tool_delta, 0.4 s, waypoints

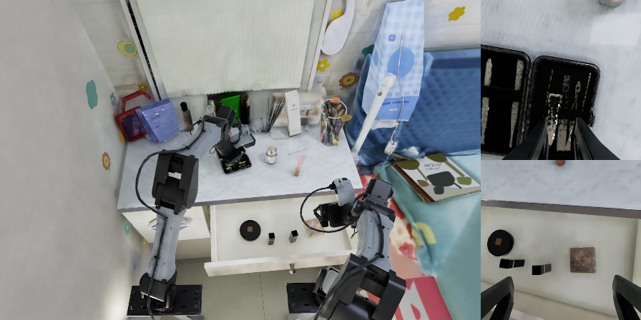R 258 837 372, -31 81 50, 94 20 26, 83. L -38 883 598, 28 95 13, 49 -3 -87, 25. Camera 924, -2 83 56, 100 2 0

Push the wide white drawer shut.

R500500500500500500501 L496551466515501484500
